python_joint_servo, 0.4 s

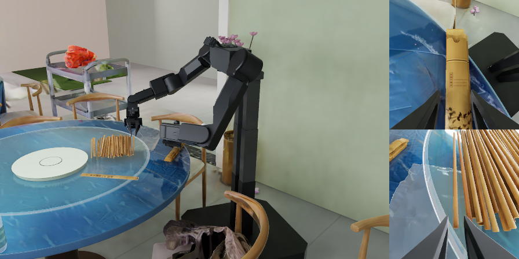R joints -39 40 45 -51 1 70 -23, 565 -271 58, 15 79 -59, 98 -18 0, 20. L joints 32 -7 -63 74 18 -69 -36, 361 -100 25, -36 -53 -77, -83 56 0, 42. Torso joints 39. Base. Camera 858 1730 813, -29 -89 -34, -95 31 0
right.servo_j([-0.684, 0.706, 0.779, -0.885, 0.018, 1.216, -0.410])
right.gripper.move(0.020)
left.servo_j([0.563, -0.129, -1.100, 1.289, 0.315, -1.201, -0.621])
left.gripper.move(0.042)
torso.move(0.039)
base.move(0.000, 0.000, 0.000)

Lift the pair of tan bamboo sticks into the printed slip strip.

right.servo_j([-0.684, 0.705, 0.779, -0.885, 0.023, 1.210, -0.426])
